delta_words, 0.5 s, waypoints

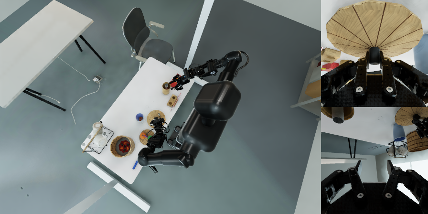R 91 1016 506, -84 51 -19, 17 -10 -98, 58. L -40 1222 264, -15 74 66, -97 0 -23, 24. Camera 1297, 0 95 30, 100 0 0

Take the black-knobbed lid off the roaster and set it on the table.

R right 0 open 1 L right 1 down 20 away 1 tipaway 0 close 15
